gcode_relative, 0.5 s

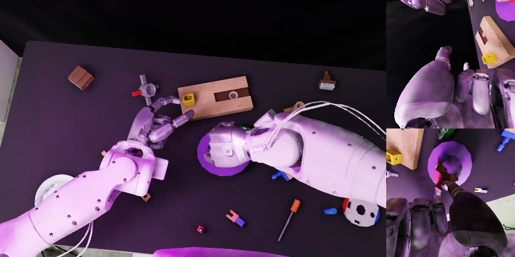R 412 -2 122, 32 10 -94, 8 -99 -8, 6, tips -40 -88 194, -39 -102 194, -24 -78 97, -4 -79 90, 16 -86 80. L 489 101 166, 48 -85 -23, 58 50 -64, 59, tips -51 67 197, -50 138 198, -24 82 99, -5 83 92, 16 87 82. Camera 238 50 953, 26 3 -97, 11 -99 0

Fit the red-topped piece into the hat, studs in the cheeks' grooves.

T1 G91 G1 X0.6 Y-1.6 Z-6.5 A0.0 B0.0 C0.0 S0.0
T2 G91 G1 X0.0 Y0.0 Z0.0 A0.0 B0.0 C0.0 S61.2
